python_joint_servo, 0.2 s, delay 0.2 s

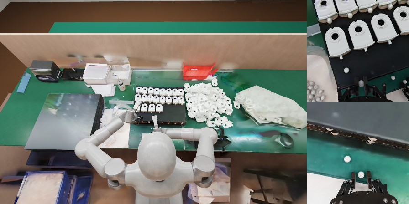R joints 58 19 -98 -95 120 11 -69, 386 13 19, 39 8 -92, 19 -98 -1, 25. L joints -61 48 74 -101 -114 48 50, 486 156 139, 42 -15 -90, -33 -95 1, 11. Camera -81 14 1349, 51 1 -86, -3 -100 -2
right.servo_j([1.018, 0.333, -1.702, -1.661, 2.094, 0.192, -1.200])
right.gripper.move(0.025)
left.servo_j([-1.068, 0.829, 1.299, -1.758, -1.996, 0.830, 0.878])
left.gripper.move(0.011)

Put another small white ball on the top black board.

right.servo_j([1.035, 0.324, -1.732, -1.638, 2.090, 0.175, -1.170])
right.gripper.move(0.000)
left.servo_j([-1.103, 0.639, 1.321, -1.577, -2.014, 0.855, 0.910])
left.gripper.move(0.000)
